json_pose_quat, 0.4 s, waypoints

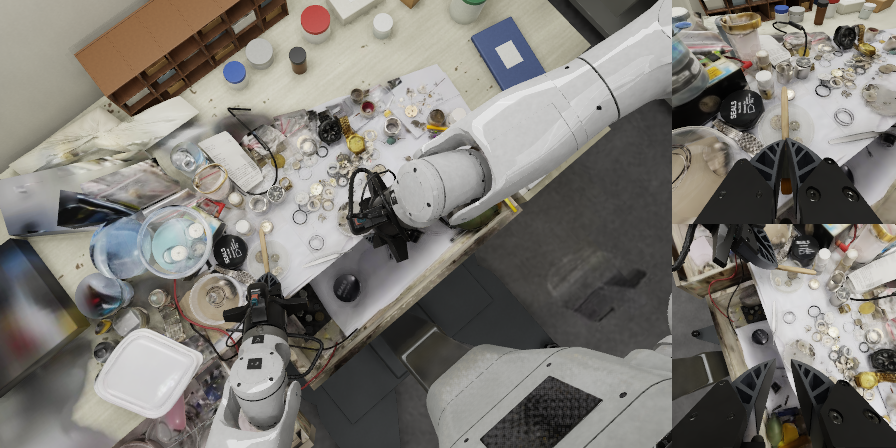R 292 -55 117, 12 32 -94, 93 -36 -1, 20. L 348 152 36, 55 -32 -77, -51 -86 0, 8. Camera 262 51 895, 9 -8 -99, -64 -77 0
{"right": {"position": [0.292, -0.055, 0.117], "rotation": [0.101, -0.812, -0.557, -0.143], "gripper": 0.020}, "left": {"position": [0.348, 0.152, 0.036], "rotation": [0.089, 0.907, -0.247, 0.329], "gripper": 0.008}}

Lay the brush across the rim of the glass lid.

{"right": {"position": [0.292, -0.054, 0.117], "gripper": 0.021}, "left": {"position": [0.347, 0.150, 0.024], "rotation": [0.091, 0.907, -0.247, 0.328], "gripper": 0.021}}
